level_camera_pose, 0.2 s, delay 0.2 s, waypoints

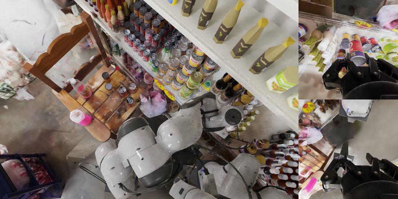R 143 878 -153, -9 100 -1, 13 0 -99, 72. L 415 1031 245, 20 94 28, -79 -1 61, 56. Camera 1335, 0 95 30, 100 0 0
R536720212491600499513500401072 L604758311520594528421499561056

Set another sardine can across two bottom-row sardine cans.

R536719212492600499512500401072 L609762314520594527422498563016
